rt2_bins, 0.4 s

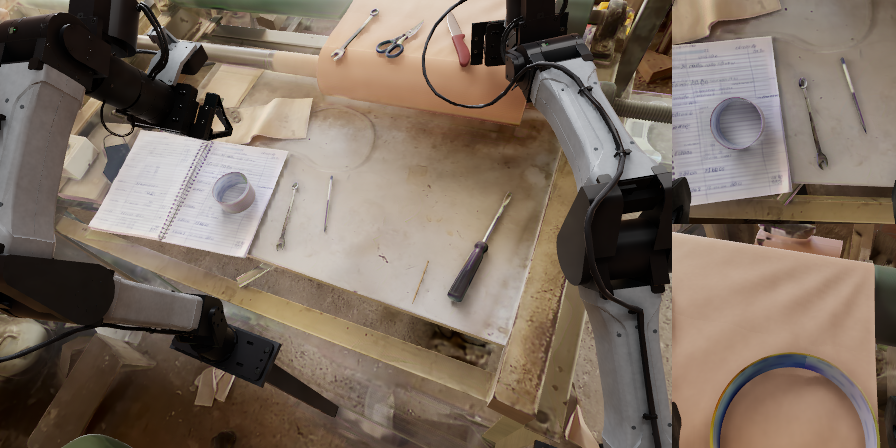R 647 -50 212, 87 21 -44, 24 -97 1, 98. L 271 365 297, 44 1 -90, -1 -100 -1, 98. Camera -51 -98 700, 42 36 -83, 37 -91 -21

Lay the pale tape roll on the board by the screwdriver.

0 130 128 121 126 130 128 0 128 128 128 128 128 128 0
